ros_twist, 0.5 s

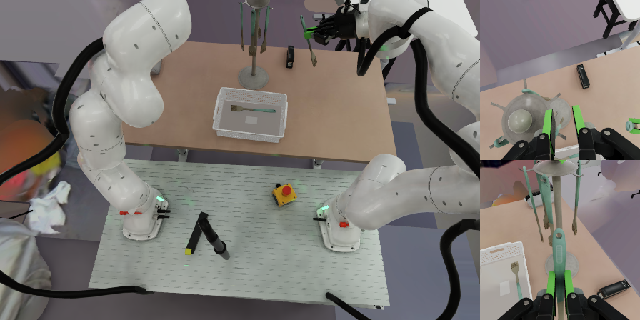R 535 -206 326, 32 80 -50, 93 -38 -1, 13. L 591 -78 436, 59 -10 -80, -16 -99 0, 28. Camera -258 -5 980, 40 2 -91, 6 -100 0

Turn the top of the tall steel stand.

right_twist: {linear: {x: 0.000, y: 0.000, z: 0.000}, angular: {x: 0.00, y: 0.00, z: 0.00}}
right_gripper: {position: 0.000}
left_twist: {linear: {x: -0.004, y: 0.004, z: -0.064}, angular: {x: 0.01, y: -0.01, z: 0.01}}
left_gripper: {position: 0.000}
